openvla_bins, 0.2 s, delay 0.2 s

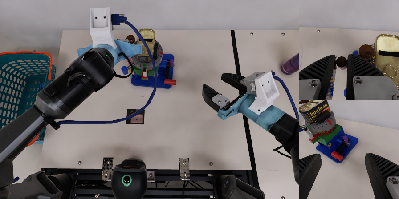R 197 -48 526, -54 -56 63, 84 -44 32, 68. L -100 -169 531, 1 -49 87, 100 -5 -4, 16. Camera 685, -1 -29 -96

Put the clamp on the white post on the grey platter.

128 128 128 128 128 128 189 129 129 131 128 127 129 0
